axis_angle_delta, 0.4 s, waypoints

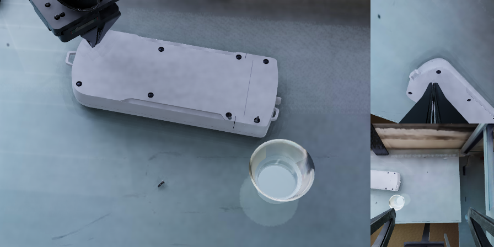R 283 -275 308, 48 0 -88, 0 -100 0, 98. L 402 119 62, -4 -1 -100, 63 -78 -2, 4. Camera 1 -1 719, 41 0 -91, 7 -100 3

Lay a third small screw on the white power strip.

right position: 0.0 0.0 0.0; gripper: 9.8
left position: 0.4 0.2 0.8; rotation: 0.37 -0.84 0.39 1.8; gripper: 0.0
